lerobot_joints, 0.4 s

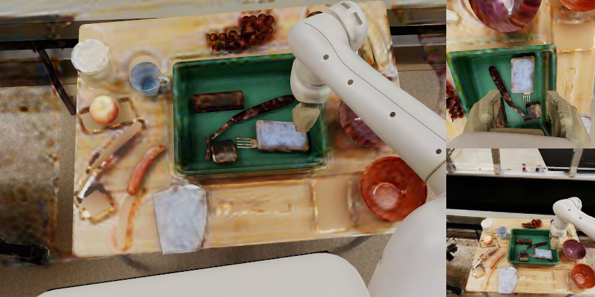R joints -27 46 57 70 -34 81 -54, 547 -232 183, 0 0 -100, -99 16 0, 79. Camera 134 -12 1250, 31 -4 -95, -13 -99 0
{"j1.pos": -27.0, "j2.pos": 45.8, "j3.pos": 56.8, "j4.pos": 69.7, "j5.pos": -34.0, "j6.pos": 81.4, "j7.pos": -53.8, "grip.pos": 51}

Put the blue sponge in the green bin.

{"j1.pos": -27.1, "j2.pos": 45.7, "j3.pos": 56.9, "j4.pos": 69.8, "j5.pos": -33.8, "j6.pos": 81.6, "j7.pos": -53.8, "grip.pos": 52}
